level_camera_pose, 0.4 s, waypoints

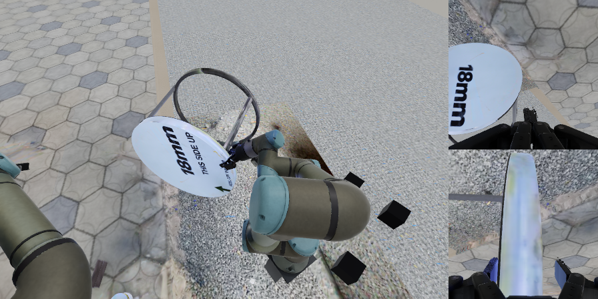R -1 863 641, -65 73 22, -33 -2 -94, 71. L -658 605 423, 21 70 68, -96 0 29, 1. Camera 1321, 0 77 63, 100 0 0
R500716410435573522467498406071 L336651356521570568404500529001

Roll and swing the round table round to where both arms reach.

R499715411435573522467499406071 L335651356521570568404500529000
